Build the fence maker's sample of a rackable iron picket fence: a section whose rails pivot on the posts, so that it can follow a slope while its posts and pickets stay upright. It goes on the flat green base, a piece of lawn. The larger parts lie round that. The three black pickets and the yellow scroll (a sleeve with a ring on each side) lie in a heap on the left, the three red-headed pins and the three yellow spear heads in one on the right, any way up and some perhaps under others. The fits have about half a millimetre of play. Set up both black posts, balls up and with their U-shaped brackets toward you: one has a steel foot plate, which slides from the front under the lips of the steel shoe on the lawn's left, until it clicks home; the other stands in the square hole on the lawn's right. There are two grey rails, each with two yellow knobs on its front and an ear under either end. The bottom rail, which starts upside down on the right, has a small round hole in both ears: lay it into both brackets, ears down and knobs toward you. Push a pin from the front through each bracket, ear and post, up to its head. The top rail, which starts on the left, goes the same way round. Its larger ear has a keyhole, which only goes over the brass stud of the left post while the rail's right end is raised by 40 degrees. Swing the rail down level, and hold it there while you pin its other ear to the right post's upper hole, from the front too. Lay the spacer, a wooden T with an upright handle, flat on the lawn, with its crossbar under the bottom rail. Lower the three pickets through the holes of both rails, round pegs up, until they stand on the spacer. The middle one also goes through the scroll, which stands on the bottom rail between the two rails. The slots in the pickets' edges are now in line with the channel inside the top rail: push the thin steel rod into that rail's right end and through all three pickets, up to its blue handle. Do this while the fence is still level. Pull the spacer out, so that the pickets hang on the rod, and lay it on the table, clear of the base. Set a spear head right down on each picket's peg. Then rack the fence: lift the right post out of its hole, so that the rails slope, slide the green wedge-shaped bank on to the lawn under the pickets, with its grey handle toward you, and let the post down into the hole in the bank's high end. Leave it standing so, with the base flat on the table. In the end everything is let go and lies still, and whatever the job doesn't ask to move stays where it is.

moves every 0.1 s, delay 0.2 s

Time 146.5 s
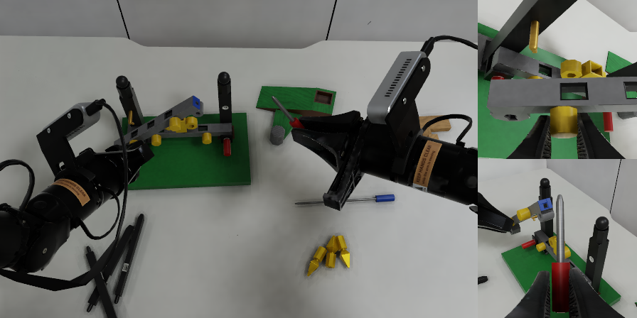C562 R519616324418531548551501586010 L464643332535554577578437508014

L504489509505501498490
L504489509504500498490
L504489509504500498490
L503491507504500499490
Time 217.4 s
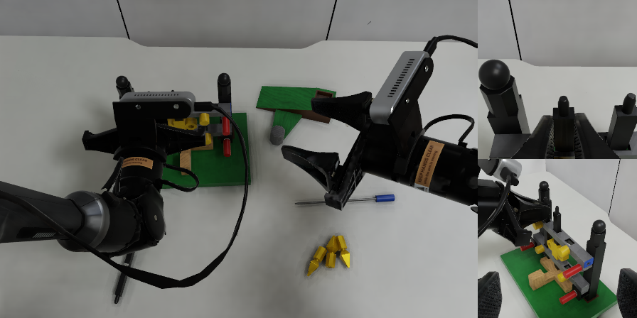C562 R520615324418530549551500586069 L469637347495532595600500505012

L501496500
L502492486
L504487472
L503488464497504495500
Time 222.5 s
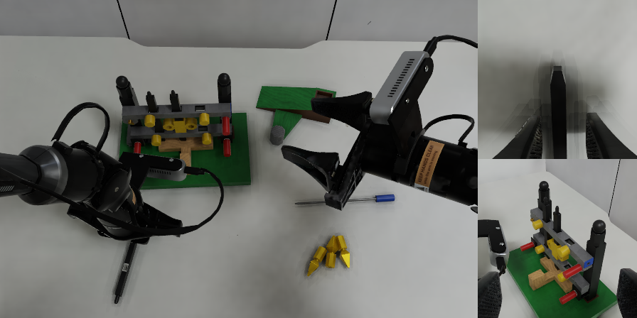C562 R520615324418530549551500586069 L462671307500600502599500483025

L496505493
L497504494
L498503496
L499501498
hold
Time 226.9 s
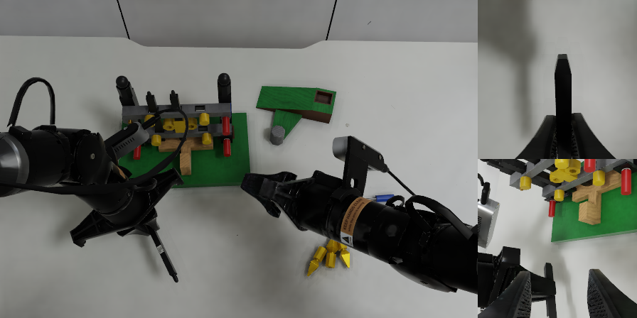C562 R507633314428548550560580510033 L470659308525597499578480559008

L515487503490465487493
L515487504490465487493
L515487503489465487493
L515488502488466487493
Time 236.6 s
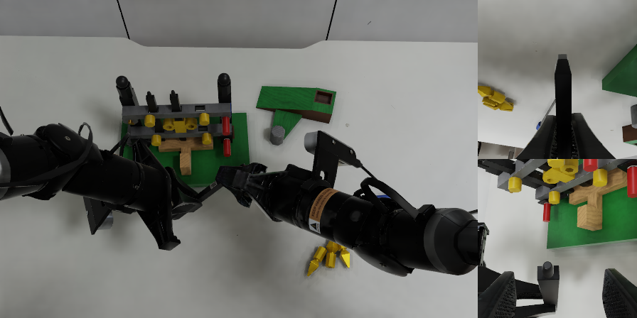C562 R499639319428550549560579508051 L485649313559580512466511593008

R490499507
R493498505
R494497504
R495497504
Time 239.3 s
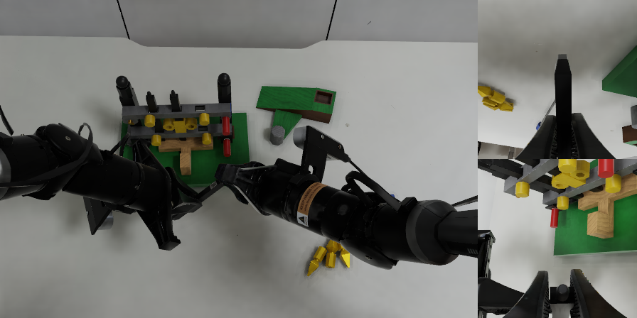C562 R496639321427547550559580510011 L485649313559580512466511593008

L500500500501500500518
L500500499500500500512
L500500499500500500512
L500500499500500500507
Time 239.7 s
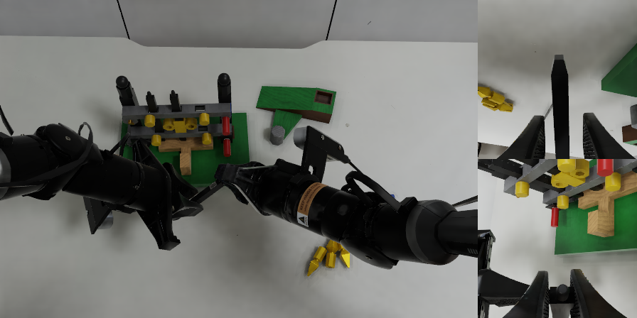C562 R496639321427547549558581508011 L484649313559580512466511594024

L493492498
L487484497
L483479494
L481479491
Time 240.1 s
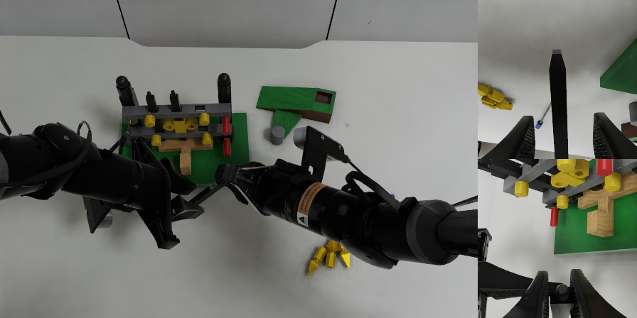C562 R496639321427548549559581509011 L483647314559579514466509593034

L486487491
L492495492
L497501494
L498502494
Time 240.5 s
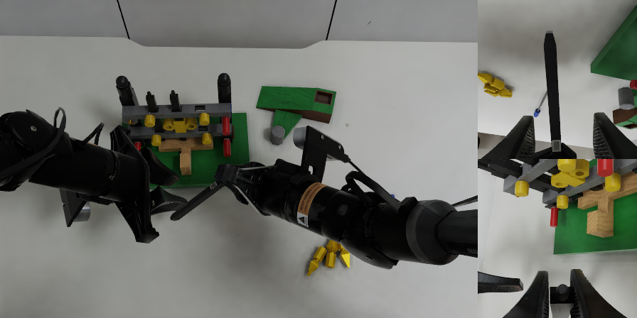C562 R496639321427548549559580509011 L479641313559579514466509594034

L499502495
L499501496
L499501497
hold
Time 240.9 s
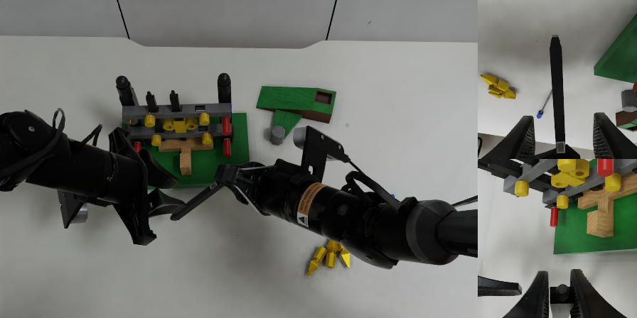C562 R496639321427548549559580509011 L479641312559580512467510594034

hold
hold
hold
L492493502509508499500
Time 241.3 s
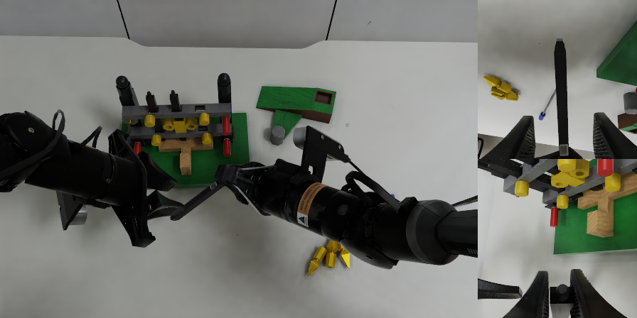C562 R496639321427548549559580509011 L478641312559580512467511594034

L483486504519516499500
L478481505527522500508
L477480506531523500508
R497487512504498491490 L477479506532523501508
R493473524508497482490 L477479506533523502505
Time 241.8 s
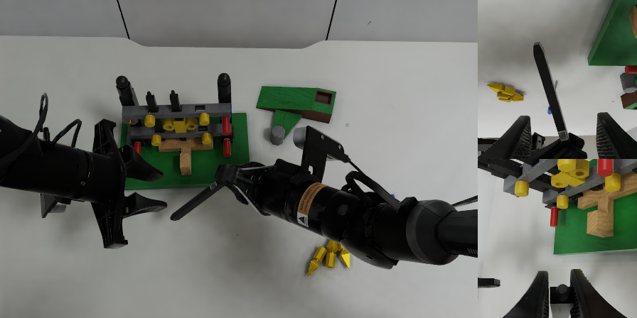C562 R496639321427548549559580509011 L472637313561577518483491598039

R490461533512497474490 L477479506535522504507
R490455536514497470490 L477479506536521506505
R490456535513500467490 L478479506536519508507
R492458534512503466490 L478479506536518509505
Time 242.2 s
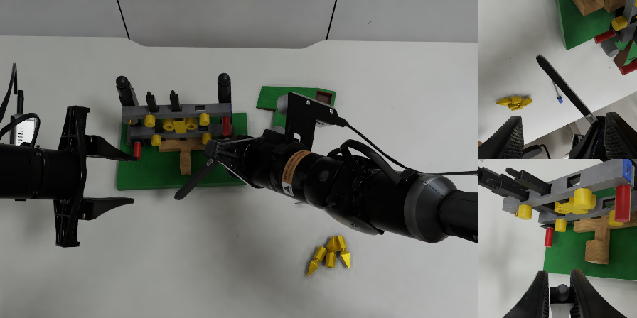C562 R493632329437558552573566516011 L464630314565571529508456589048

R494459536512508467490 L478479506536516511506
R495463536512512467490 L478479506537515512500
R495465536512517469490 L478479507537514514506
R496465535512521472490 L478479507537514516505
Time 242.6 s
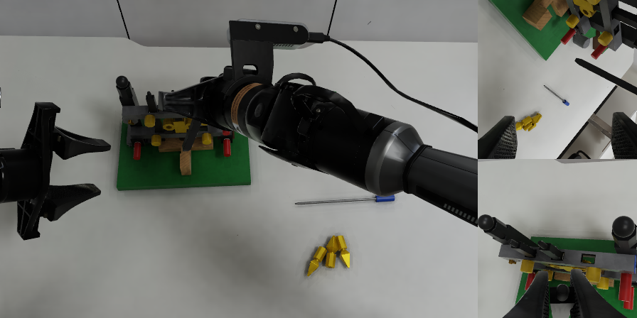C562 R488616343465569564594528520012 L455623315564562545533425558057

R499485524509517481490 L478479507536512518506
R502505514505512489490 L479479507535511519500
R503510506503506495490 L479479507534510521506
R501505503502504499490 L479479507534509522500
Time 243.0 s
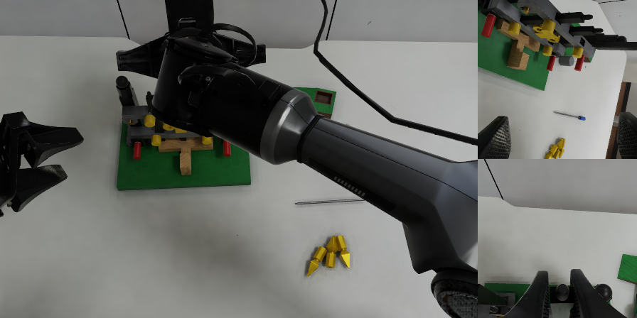C562 R485610352492567574600503507012 L448618316560555558552418524063

R501498502 L483483506528507518500
R501496501 L488486505521505514500
R500497500 L494491503512503508500
R500497500 L497494502506502503500
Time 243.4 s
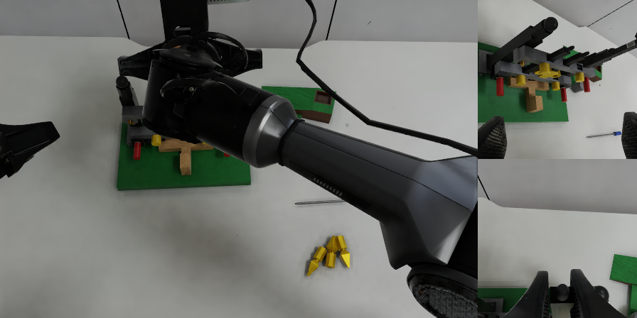C562 R486613353497566575600500504012 L441613317555546570571431490068

R500497500 L500496502
L500497502
L500497502
L500497502
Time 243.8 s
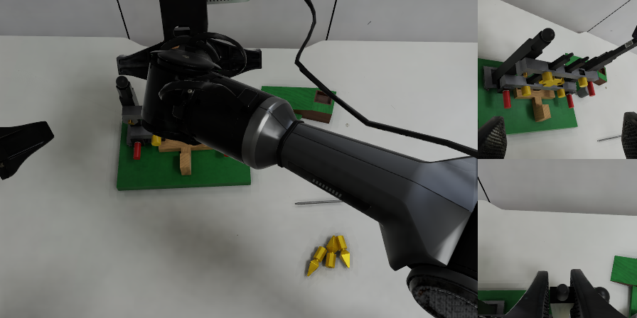C562 R486613353497566575600501504012 L441612317554545571573434486068

L500498502
L500499502
hold
hold
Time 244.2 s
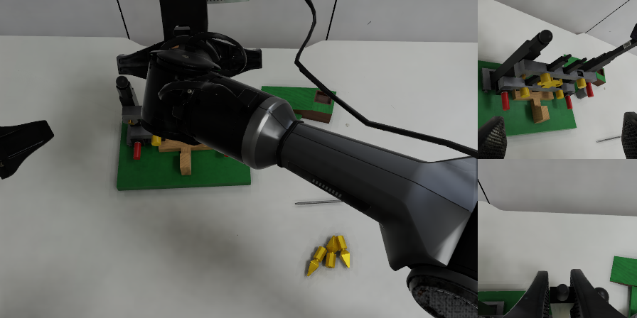C562 R486612353497565576600501503011 L441611317555544571573433485068

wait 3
R500501499
R499501498501500501490
R499504499
R500508499
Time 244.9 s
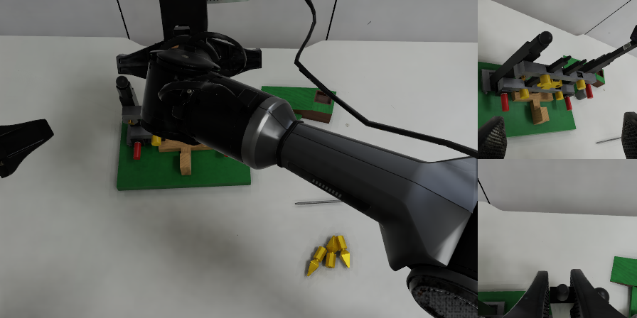C562 R486612353497565576600501503011 L441611318555544571573433485068

R501507499
R500505499
R499503499
R498503499
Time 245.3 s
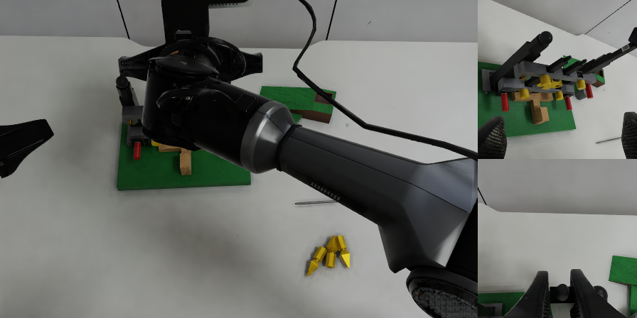C562 R486613353498565576600501501011 L441611318555544571573433485068

R498503499
R498503499
R498502499
hold
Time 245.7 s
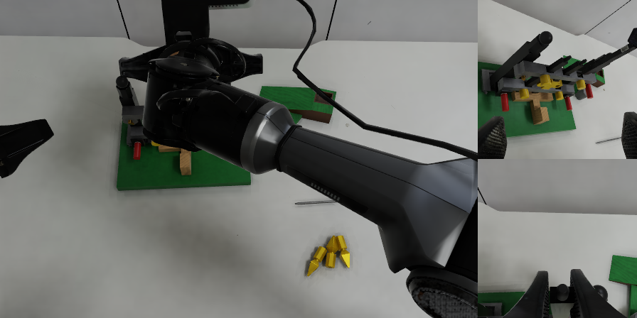C562 R486614352498565576600501502011 L441611318555544571573433485068

hold
hold
hold
R500501500
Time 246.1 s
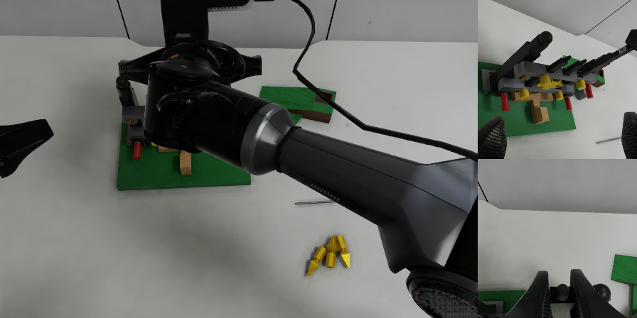C562 R486614352497565576600501503011 L441611318555544571573433485068

R500502500
R499504500
R499505500
R499507500
R499509501
R499509501
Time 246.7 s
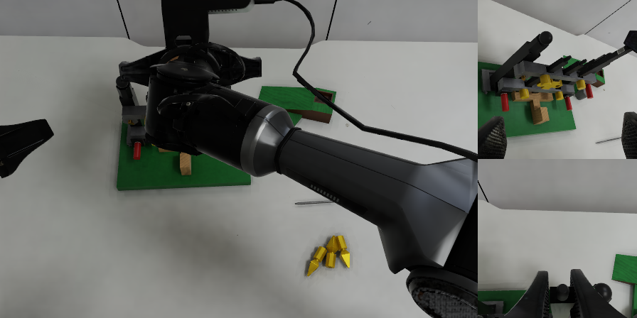C562 R486615352497565576600502503011 L441611318555544571573433485068

R499510501
R500512500
R500513501
R500513501
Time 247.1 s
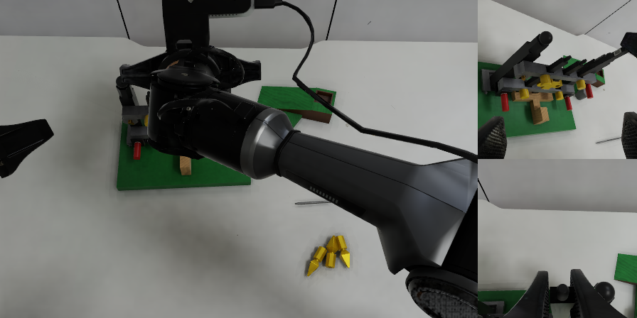C562 R486617352497564577600502503011 L441611318555544571573433485068

R500513501
R500512501
R500513501
R500513501
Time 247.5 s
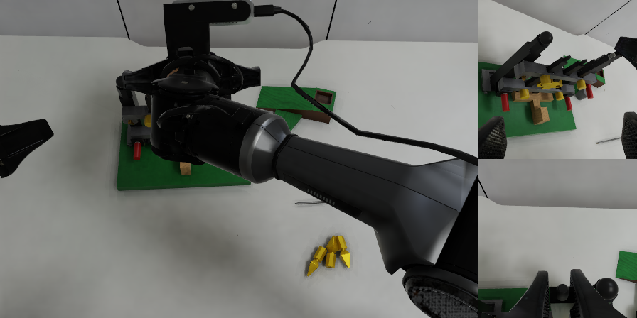C562 R486619352496564577600502503011 L441611318555544571573433485068

R500512501
R501513501
R501513501
R501512502
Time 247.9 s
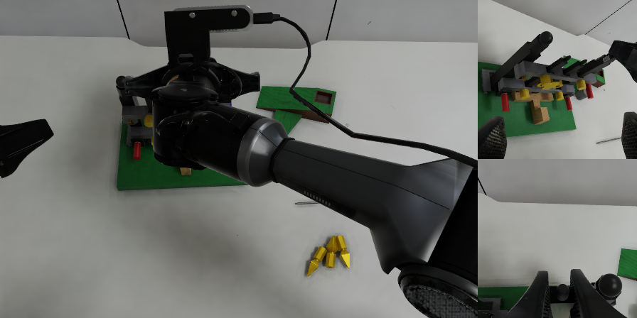C562 R485622352496564577600502503011 L441611318555544571573433485068

R501513502
R501513502
R501513502
R501513502
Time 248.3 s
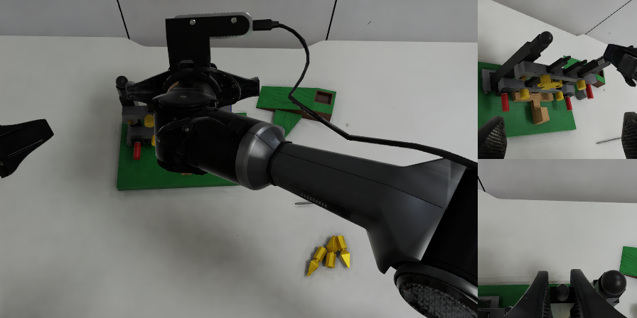C562 R485625352496564577600502503011 L441611318555544571573433485068

R501513502
R502512502
R502513502
R502513502
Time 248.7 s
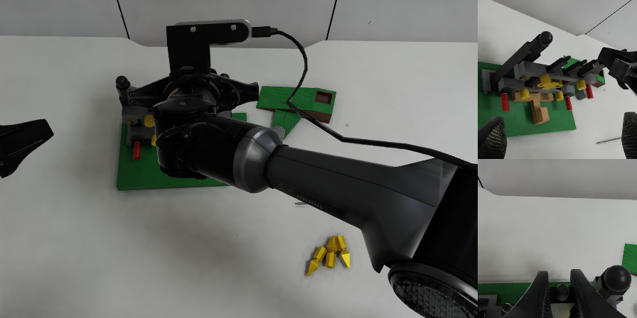C562 R485627352496564577600502503011 L441611318555544571573433485068

R501513502
R501513502
R502513502
R502513502
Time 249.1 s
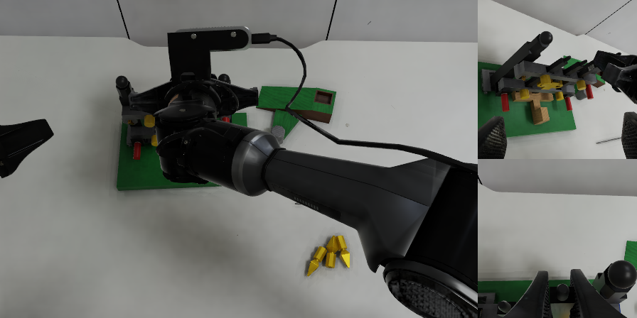C562 R485630352496564577600502503011 L441611318555544571573433485068

R502513502
R502514502
R501513502
R501513502
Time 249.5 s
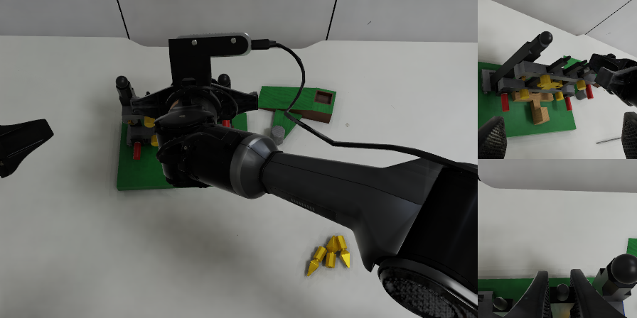C562 R485632352496564577600502503011 L441611318555544571573433485068

R502513502
R502512502
R502513502
R502513502
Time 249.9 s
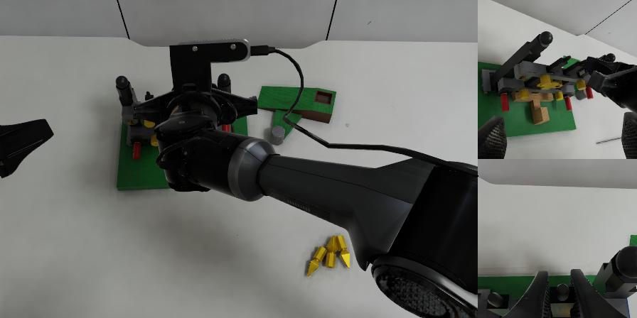C562 R485635352496564577600502503011 L441611318555544571573433485068

R502513502
R502510502
R502507501
R502506501
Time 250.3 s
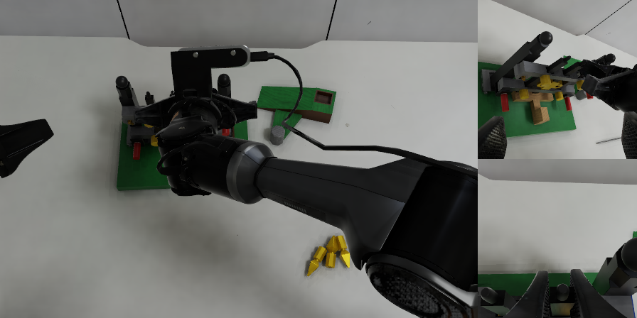C562 R485638352496564577600502503011 L441611318555544571573433485068

R502505502
R502505502
R502505502
R501504501
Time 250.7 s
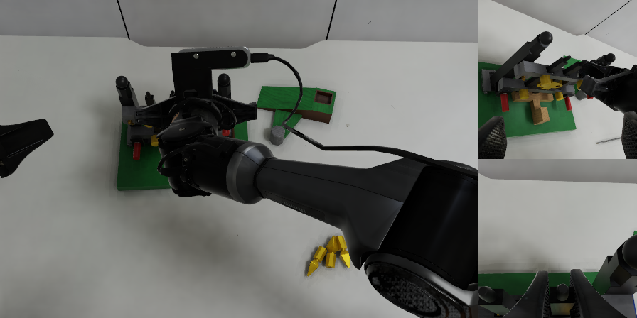C562 R485638352496564577600502503011 L441611318555544571573433485068

R501502501
hold
hold
R500500500500501500514
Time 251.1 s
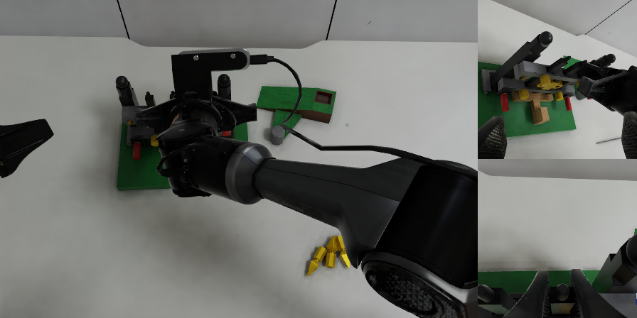C562 R485639352496564576600502504011 L441611318555544571573433485068

R500499500
R500499500500500500512
R500497500
R501488489
R501479477
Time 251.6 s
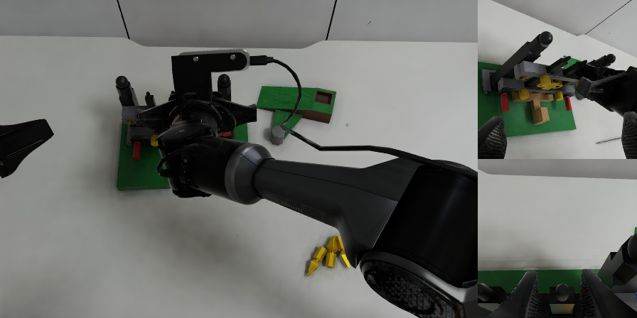C562 R485640352496565576600501503025 L441611318555544571573433485068

R516480470496505502500
R530485467492510503500
R551499472485518505500
R564511476481523506500
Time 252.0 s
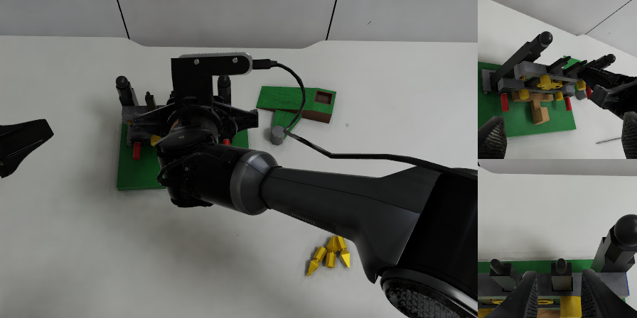C562 R486635346496566575600504502025 L441611318555544571573433485068

R571517479479527508500
R574519480478530509500
R572519480479532510500
R570519479479533511500
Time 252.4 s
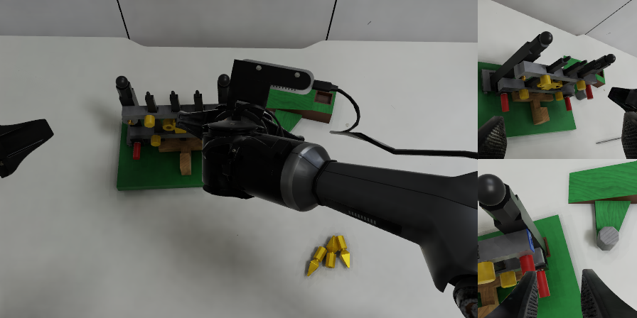C562 R505638340507580560596511475025 L441611318555544571573433485068

R568519478480535512500
R567519477480536513500
R563518477481537513500
R560517478482537513500
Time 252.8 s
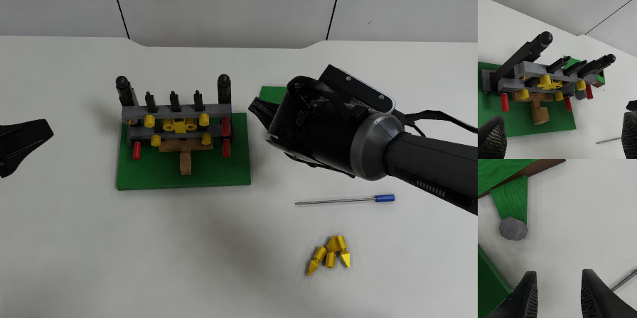C562 R528644335514592537577513438025 L441611318555544571573433485068

R555515478484537513505
R553515478485538513505
R547519480487536513500
R543523481488535513500
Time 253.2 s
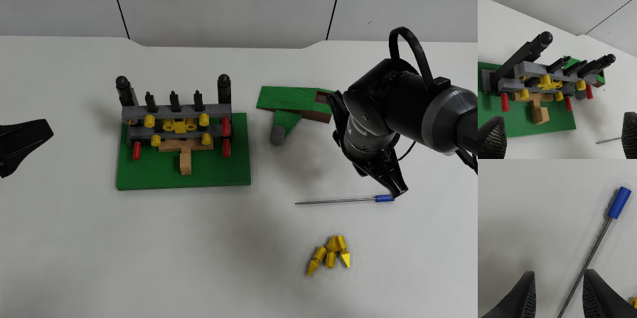C562 R549650331511598514541508409028 L441611318555544571573433485068

R526524486492523509500
R511525491495512505500
R500518495498503503500
R498510496
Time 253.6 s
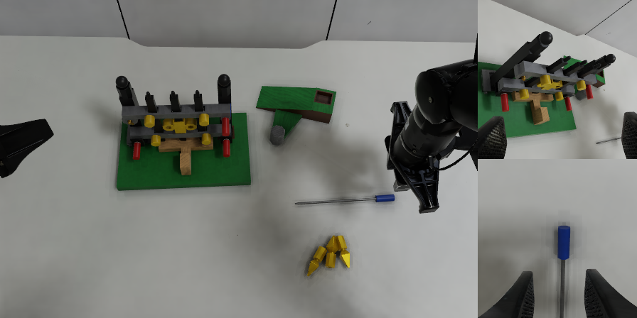C562 R564656326502600500506500400029 L441611318555544571573433485068

R498505496
R498504496
R499503495
R499503495
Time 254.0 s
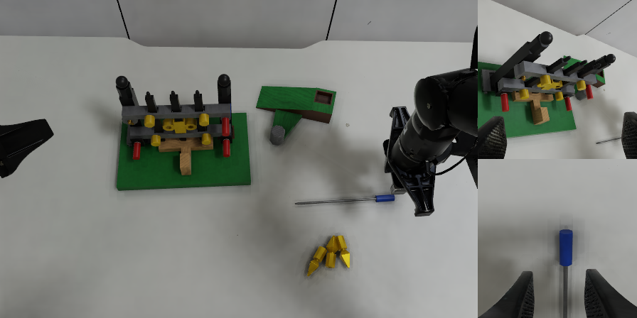C562 R563659326501600500504500400029 L441611318555544571573433485068

R499503496
R499502498
hold
hold
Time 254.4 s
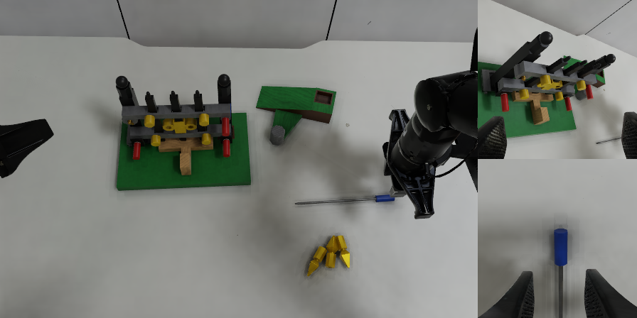C562 R563659325500600499505499400029 L441611318555544571573433485068

hold
R501511500
R501519500
R501520501
R501518502
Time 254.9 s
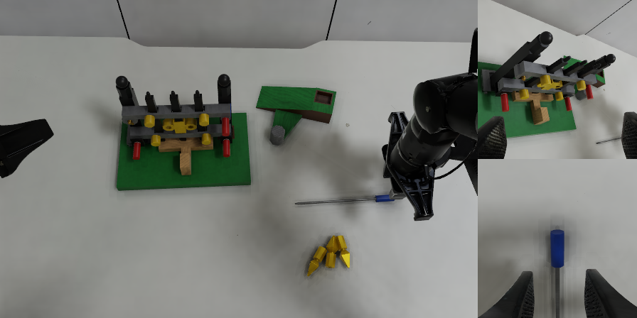C562 R563661325500600498505498400029 L441611318555544571573433485068

R501515502501501499500
R501513502
R501510501
R501509501
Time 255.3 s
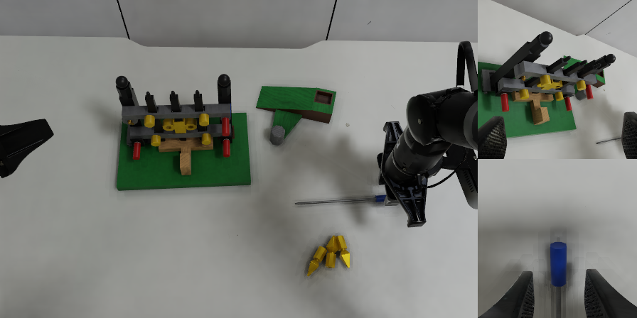C562 R563668325500600498505498400029 L441611318555544571573433485068

R501508501
R501508501
R501508502
R501507502
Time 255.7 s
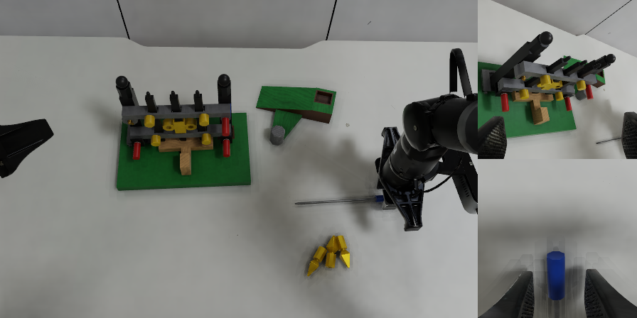C562 R563671324500600498504498400029 L441611318555544571573433485068

R501504501
R501502501
R501500500
hold
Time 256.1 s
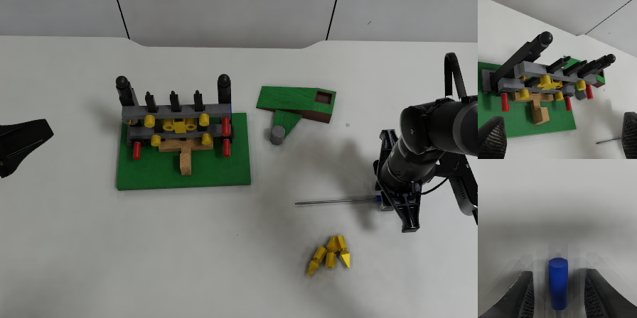C562 R563673325500600498504498400029 L441611318555544571573433485068

hold
hold
hold
hold
R501500501500500500470
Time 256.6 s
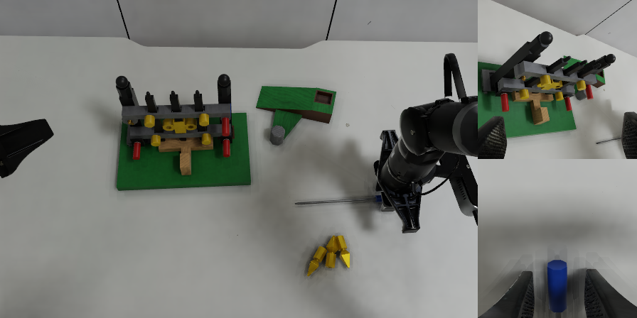C562 R563673325501600498504498400029 L441611318555544571573433485068

R500500501500500500470
R500500501500500500485
R500500501500500500491
R500500501500500500491
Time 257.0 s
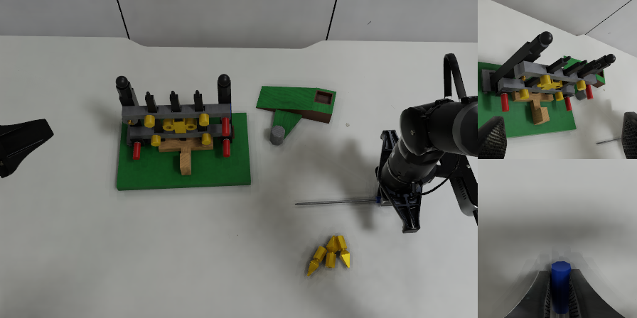C562 R564673325501600498504498400010 L441611318555544571573433485068

R500500501500500500491
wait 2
R500493501
R500485500
R498475503503501502491
R496465505507501504491
R492468509512502507491
R490474512516503510491
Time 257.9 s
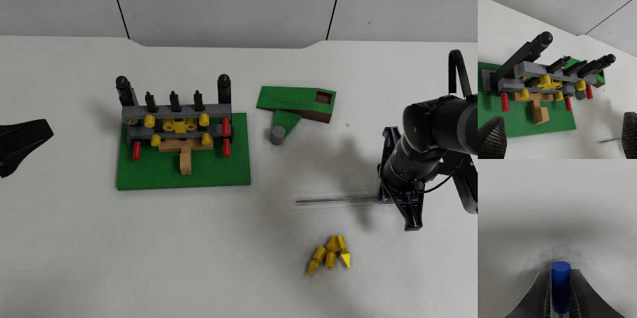C562 R564669325500600500504500400010 L441611318555544571573433485068

R487480516522504511491
R484480522528504512491
R482478527533503511491
R481476530535503509491
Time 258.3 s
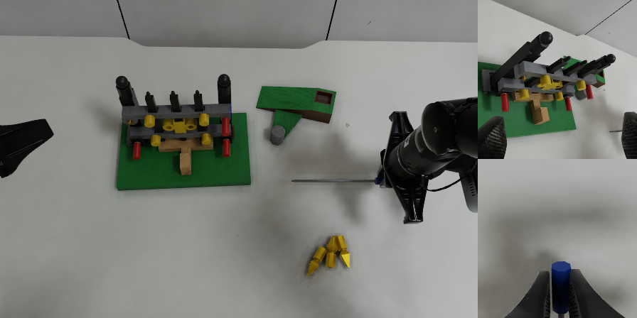C562 R560662329491598518499518402010 L441611318555544571573433485068

R480473532536503505491
R479471533536503502491
R480469534536503497491
R482469534536504493491
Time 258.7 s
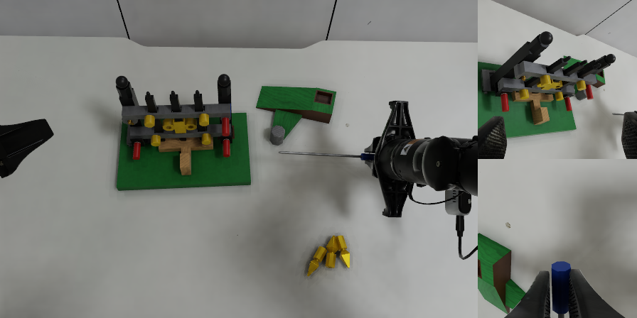C562 R554656338484584552493552415010 L441611318555544571573433485068

R482473531532505490491
R480477527529505489491
R480484517519504491491
R479488510511503495491
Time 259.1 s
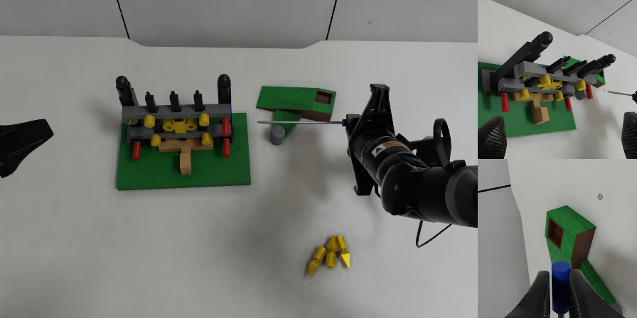C562 R546648348490559580496580440010 L441611318555544571573433485068

R486491505505502498491
R494494503503501499491
R500495503
R501495503
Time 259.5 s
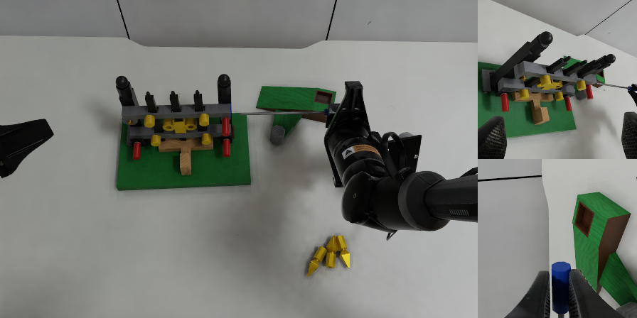C562 R540646351495550586499586450010 L441611318555544571573433485068

R500495503
R500495503
R500496502
R500498501
